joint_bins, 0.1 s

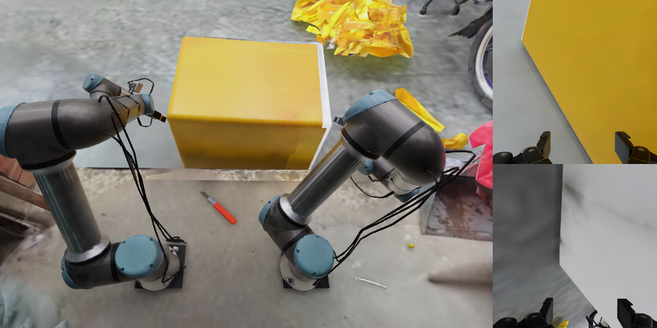R joints 35 -54 119 -163 -31 -35, 607 -473 223, 74 44 -51, -5 79 61, 73. L joints 99 -55 99 -135 -126 -139, 621 324 225, 9 -58 -81, -55 -71 44, 73. Camera -159 -43 1261, 47 -1 -88, 0 -100 1

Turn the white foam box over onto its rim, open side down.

129 127 127 137 129 119 93 128 132 123 138 121 137 90
